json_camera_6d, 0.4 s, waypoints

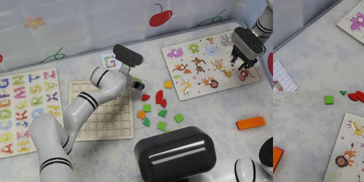R 339 -94 1203, -14 46 87, -60 -74 30, 30. L -3 -32 1279, 25 -2 97, 86 46 -21, 23. Camera 1212, 0 -37 -93
{"right": {"position": [0.339, -0.094, 1.203], "rotation": [-0.788, 0.483, -0.382, -0.600, -0.743, 0.298], "gripper": 0.030}, "left": {"position": [-0.003, -0.032, 1.279], "rotation": [0.444, -0.887, -0.128, 0.862, 0.461, -0.211], "gripper": 0.023}}

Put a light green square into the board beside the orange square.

{"right": {"position": [0.339, -0.094, 1.203], "rotation": [-0.788, 0.483, -0.383, -0.600, -0.743, 0.298], "gripper": 0.030}, "left": {"position": [-0.121, 0.029, 1.252], "rotation": [0.031, -0.999, 0.020, 0.996, 0.029, -0.089], "gripper": 0.020}}
